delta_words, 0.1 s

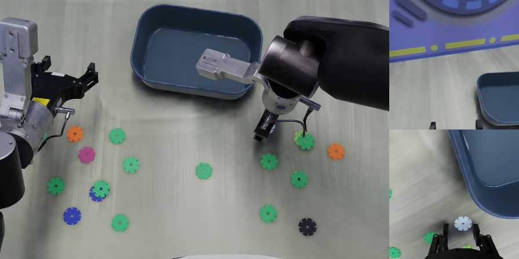R 132 828 253, 0 100 0, 49 0 87, 42. L -216 701 312, 13 57 81, 99 1 -17, 69. Camera 858, -1 96 28, 100 1 0

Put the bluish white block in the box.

R right 3 down 2 away 2 tipaway 0 open 1
